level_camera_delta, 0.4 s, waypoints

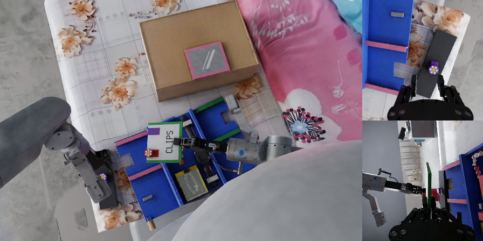R -8 875 181, -95 26 18, 26 97 -1, 5. L -215 917 111, 19 95 -24, -85 3 -53, 35. Camera 1026, 0 96 26, 100 0 0

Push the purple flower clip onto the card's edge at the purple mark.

R500500500500500500495 L487528491503521505501
